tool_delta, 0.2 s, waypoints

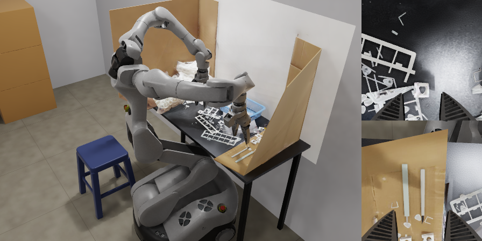R 318 1117 1471, 16 98 13, -62 0 78, 78. L 128 1175 1892, -1 100 0, -78 -1 63, 56. Base. Camera 1226, 0 56 83, 100 0 0

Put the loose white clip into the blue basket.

R500500500500500500502 L499499503501499500495 B500500500
